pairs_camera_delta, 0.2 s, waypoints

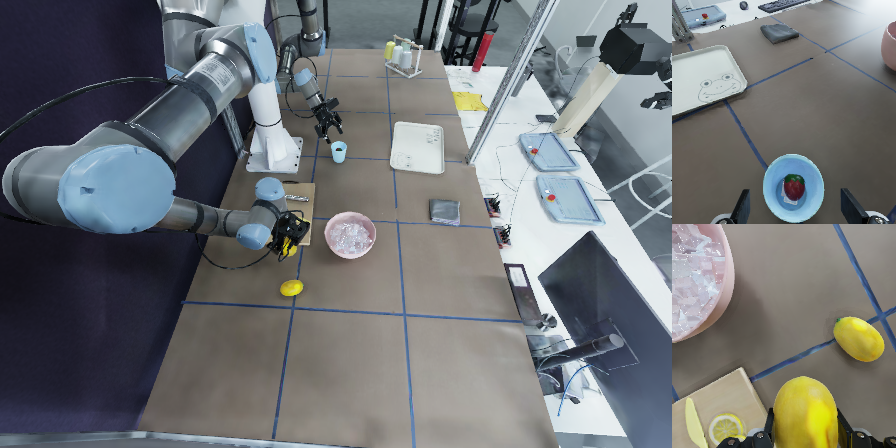R -181 80 1043, 1 57 82, -48 72 -50, 58. L -1 -410 1386, 48 77 43, -63 64 -45, 88. Camera 1019, -1 -57 -82

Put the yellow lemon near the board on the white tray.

R: position x=-1 y=+0 z=-2 rotation rx=-0.1 ry=+0.0 rz=+0.0 grip=-40 | L: position x=-3 y=-1 z=+1 rotation rx=-2.5 ry=+2.7 rz=-1.3 grip=-1
